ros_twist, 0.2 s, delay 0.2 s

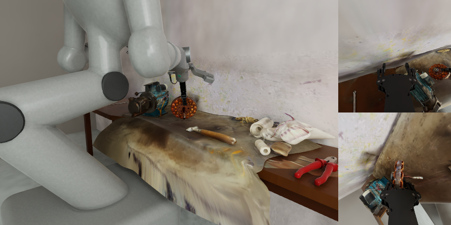R 390 -16 109, 45 34 -83, -55 -62 -56, 29. L 472 340 297, 80 -21 -56, -25 -97 0, 69. Camera -341 -796 283, 62 76 -21, 78 -63 0

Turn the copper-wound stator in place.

right_twist: {linear: {x: -0.005, y: 0.010, z: -0.008}, angular: {x: 0.07, y: 0.03, z: -0.70}}
right_gripper: {position: 0.000}
left_twist: {linear: {x: 0.000, y: 0.000, z: 0.000}, angular: {x: 0.00, y: 0.00, z: 0.00}}
left_gripper: {position: 0.069}
